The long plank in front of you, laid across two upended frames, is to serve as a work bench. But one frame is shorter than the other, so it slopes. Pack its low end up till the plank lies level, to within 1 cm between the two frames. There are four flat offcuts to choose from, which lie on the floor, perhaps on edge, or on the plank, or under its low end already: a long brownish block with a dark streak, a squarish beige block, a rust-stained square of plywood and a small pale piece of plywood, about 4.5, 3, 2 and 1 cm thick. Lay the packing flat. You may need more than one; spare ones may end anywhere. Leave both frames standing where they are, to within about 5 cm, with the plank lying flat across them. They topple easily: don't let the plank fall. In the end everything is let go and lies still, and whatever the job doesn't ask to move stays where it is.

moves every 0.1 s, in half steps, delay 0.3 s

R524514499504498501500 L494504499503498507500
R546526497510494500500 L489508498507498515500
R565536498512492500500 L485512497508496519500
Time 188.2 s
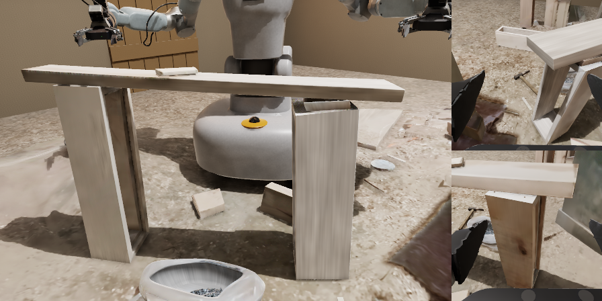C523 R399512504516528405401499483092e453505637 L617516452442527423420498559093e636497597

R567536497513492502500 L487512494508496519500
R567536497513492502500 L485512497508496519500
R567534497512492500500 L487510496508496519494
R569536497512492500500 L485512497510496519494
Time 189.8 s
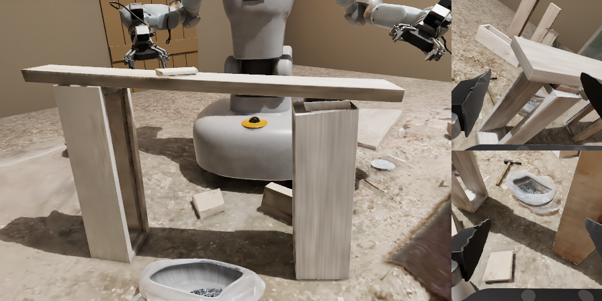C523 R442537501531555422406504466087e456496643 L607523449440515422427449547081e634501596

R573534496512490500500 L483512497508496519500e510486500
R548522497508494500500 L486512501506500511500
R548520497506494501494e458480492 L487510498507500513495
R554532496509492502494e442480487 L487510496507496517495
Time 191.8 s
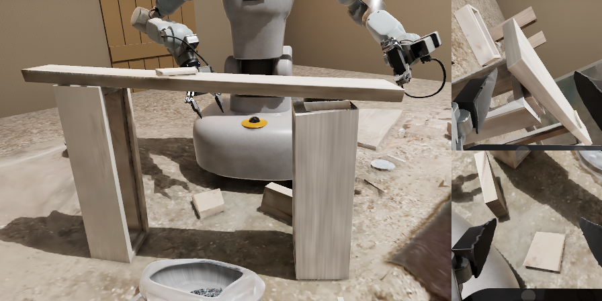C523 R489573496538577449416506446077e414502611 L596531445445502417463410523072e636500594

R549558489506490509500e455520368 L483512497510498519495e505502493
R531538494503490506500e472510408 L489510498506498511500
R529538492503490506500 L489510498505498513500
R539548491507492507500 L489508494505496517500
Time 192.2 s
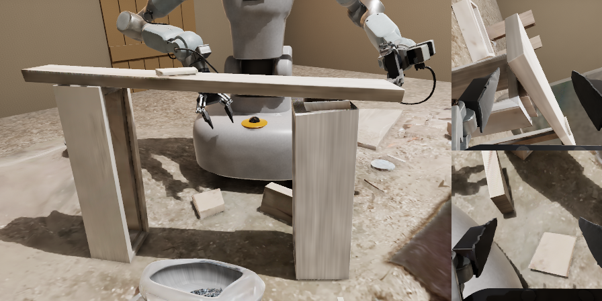C523 R497581494537581454419505442076e406506593 L593532445446500416473405518066e636501594

R551554488508490509500e499528376 L485512495508496519500e501506496
R531536490503492507500 L489508498507498513500e507498495
R531538492503492506495 L487510498506498511495
R539548491505490507495e518520411 L487510498507496517495
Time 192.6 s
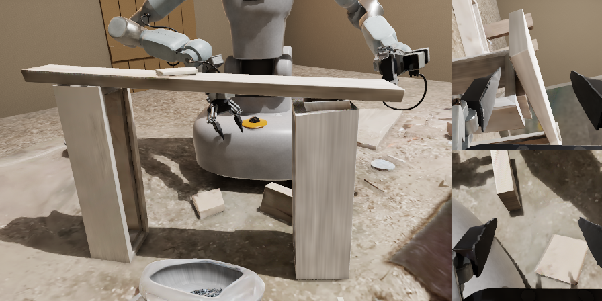C523 R505590492536584460422504437076e404510574 L591534444448497414484402513066e635503593

R548556487505488507500e524524394 L483510497508496521500
R530536486501492506500 L487506496505498513500
R529540490503494507500 L489504498504500509500e505502495
R539548491505492507500e534520424 L489506498507498513500e505500495
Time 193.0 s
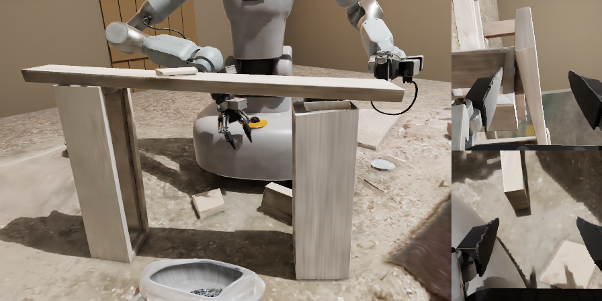C523 R513599491536587465426503433072e407515557 L589536443451496413494400508061e635504593

R546552487505490507500 L489508498507498513500
R526538489503494506500 L490506500504498509500
R523532492503494506500e526502446 L493502497
R521530494503494506500e525496440 L496502499501500504500
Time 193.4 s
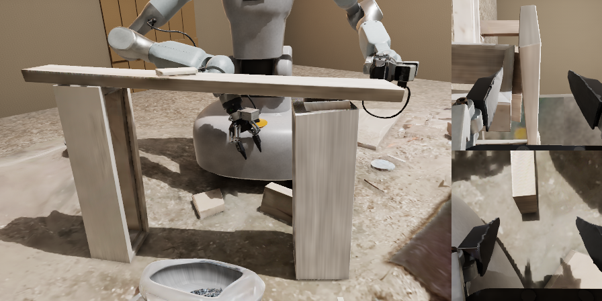C523 R520607489534589470430502429072e412518543 L587537443452495412502400504061e635505592

R522526488501494504500
R515522493503496504500 L498502498501500504500
R513518495e518492456
R511514496e515484450
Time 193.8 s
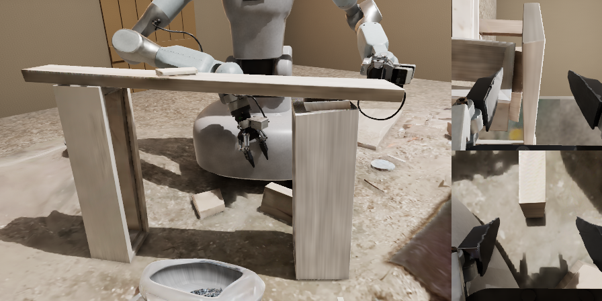C523 R525612488532591472432502426072e417519534 L587537443453495412505400503061e634506592

R505512493499496504500
R506512497
R509510496 Le507494497
R507510497502498502500e515478452 Le509492496
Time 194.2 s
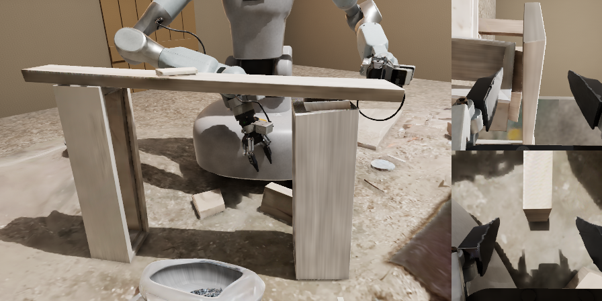C523 R527615487532591474433502425072e421518527 L586538443453494412506400503061e634506592

R508510499e516470444
R500504490
R498504498
hold
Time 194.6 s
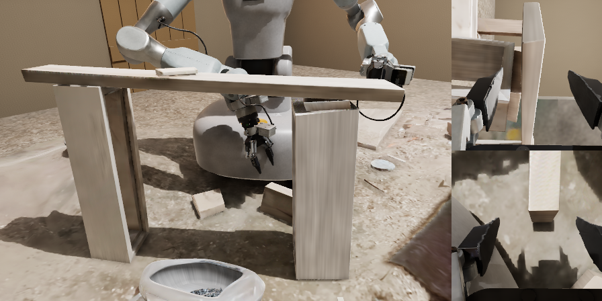C523 R530617487531592476435503424072e423517521 L586537442453494412507400503061e635506591

hold
hold
hold
R503510493495500497500
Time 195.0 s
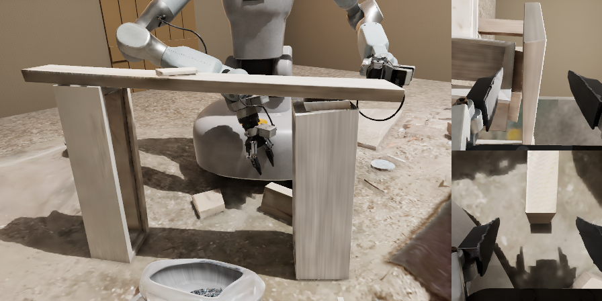C523 R529618487531592476435502424072e424515518 L586538443453494412507400503061e635506591

R506522489493500493500
R506536491492500491500e508500490
R508544490490500490500e511504492
R509548484488500488500
R507552484488500488500
R504548491490500490500
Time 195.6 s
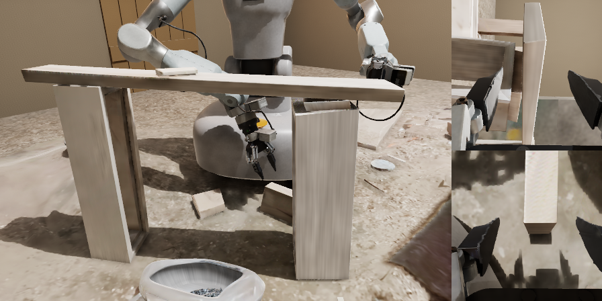C523 R531622484536588470435501424072e425516518 L586538443453494412507400503061e635506591

R505540493492500491500
R503528495495500495500
R502520498495500497500
R502510500498500498460
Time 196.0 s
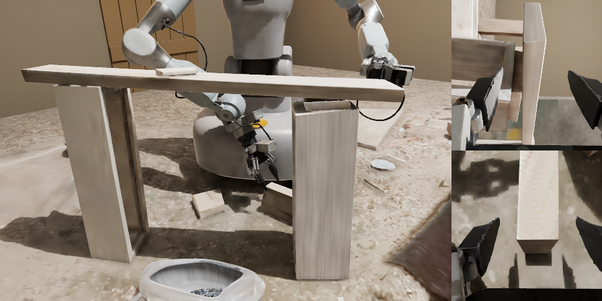C523 R534631480544581462435500424072e427519520 L586538443453494412507400503061e635506591

R501506506500500500460
R503502506502500500460
R501502504502500500466
R501502504502500500469
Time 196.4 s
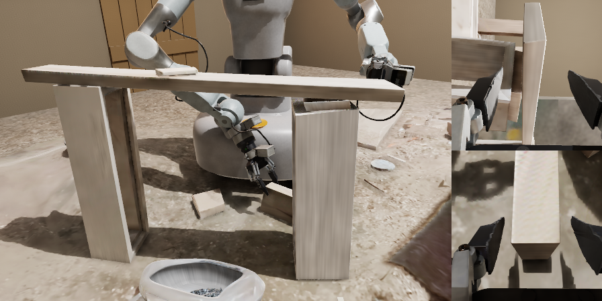C523 R534633480545580460434499425044e428521520 L586538443453494412507400503061e635506591

R501502504500500500469
R501500504500500500469
R498486502
R494470501
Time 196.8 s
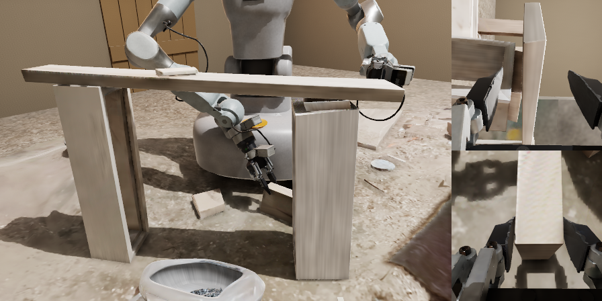C523 R534633480545580460434500425042e427520521 L586538443453494412507400503061e635506591

R493452495e472484512
R493440487e468482514
R498440488
R498444490
R500456490
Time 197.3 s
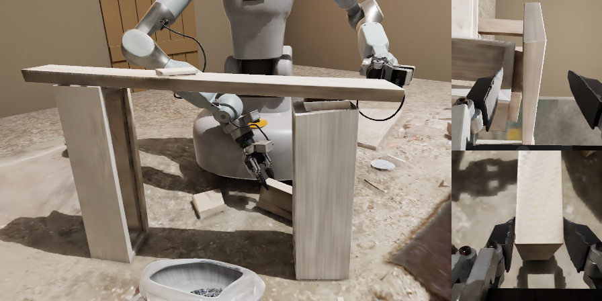C523 R532628481545581461435500424042e425519522 L586538443453494412507400503061e635506591

R500468488
R502480491
R500488492
R500492492
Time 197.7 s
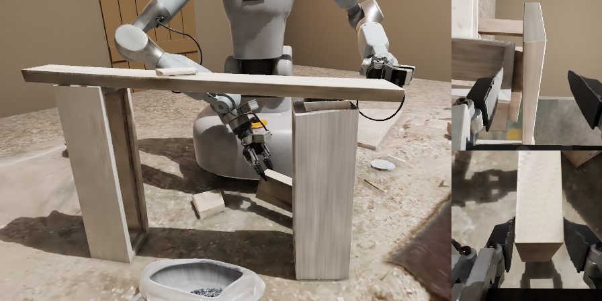C523 R531620481545580461435500424042e420515523 L586538443453494412507400503061e635506591

R500492490
R502492491
R501494494
R501496496
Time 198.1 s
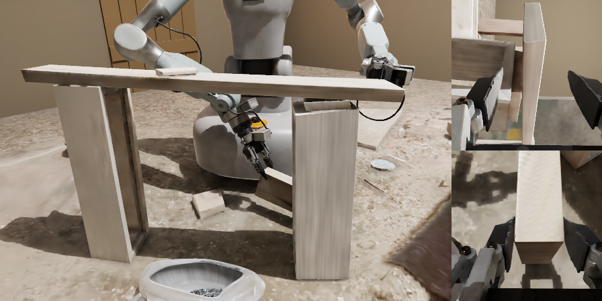C523 R531619480545580461435500424042e420515523 L586538443453494412507400503061e635506591

hold
hold
hold
hold
